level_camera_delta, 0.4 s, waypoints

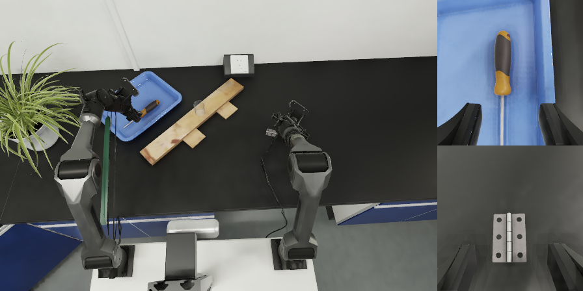R 308 932 584, 38 79 48, 78 1 -63, 49. L -337 839 614, 21 85 49, 70 22 -68, 46. Camera 968, 0 88 47, 100 0 0

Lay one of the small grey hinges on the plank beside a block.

R514525520502501501499 L500500500500500500501
